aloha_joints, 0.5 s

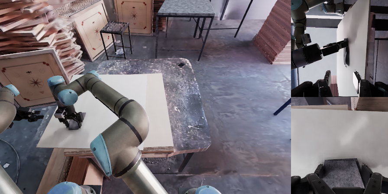R joints 138 -36 44 -85 -78 47, 379 414 87, -30 -2 -95, -1 100 -2, 73. L joints 135 -34 56 -31 -138 85, 430 630 128, 6 -99 -10, 0 10 -100, 46. Camera -60 -54 895, 64 3 -77, 3 -100 -2
[2.365, -0.589, 0.981, -0.537, -2.403, 1.490, 0.52, 2.401, -0.629, 0.766, -1.484, -1.369, 0.816, 0.84]

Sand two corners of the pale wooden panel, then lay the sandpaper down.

[2.365, -0.589, 0.981, -0.537, -2.403, 1.490, 0.53, 2.438, -0.598, 0.712, -1.467, -1.349, 0.873, 0.70]
